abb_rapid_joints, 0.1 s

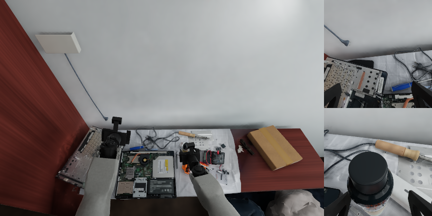R joints 0 -2 16 62 -4 -1 -5, 580 -95 81, 85 14 -51, 17 -99 1, 73. L joints -6 10 -1 -98 0 40 0, 593 286 280, 78 7 -62, -4 -99 -17, 89. Torso joints -30. Base. Camera 159 60 1010, 63 0 -78, 0 -100 0
T_ROB_R: MoveAbsJ [0.4,-2.3,16.0,62.1,-4.5,-1.5,-4.9], vmax, fine, tool0;
T_ROB_R: g_MoveTo 72.8;
T_ROB_L: MoveAbsJ [-6.4,9.7,-1.0,-97.8,-0.4,39.9,0.2], vmax, fine, tool0;
T_ROB_L: g_MoveTo 88.8;
Set_torso [-30.0];
Set_base [0.0,0.0,0.0];

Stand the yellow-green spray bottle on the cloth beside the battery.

T_ROB_R: MoveAbsJ [-1.1,-1.8,16.0,60.6,-4.5,-0.8,-4.8], vmax, fine, tool0;
T_ROB_R: g_MoveTo 70.8;
Set_base [-0.1,-0.1,0.0];
